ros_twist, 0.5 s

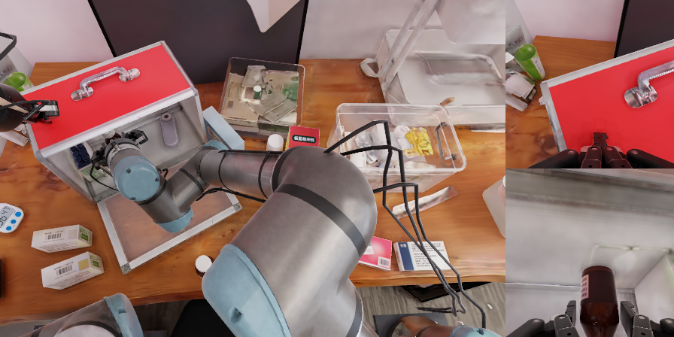R 511 337 59, 65 48 -60, -59 80 0, 51. L 442 383 261, 48 7 -87, 13 -99 -1, 0. Camera 79 -3 753, 45 -3 -89, -3 -100 2

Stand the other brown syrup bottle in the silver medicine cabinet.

right_twist: {linear: {x: -0.061, y: -0.046, z: 0.062}, angular: {x: 0.00, y: 0.00, z: 0.00}}
right_gripper: {position: 0.051}
left_twist: {linear: {x: 0.000, y: 0.000, z: 0.001}, angular: {x: 0.00, y: 0.00, z: 0.00}}
left_gripper: {position: 0.000}
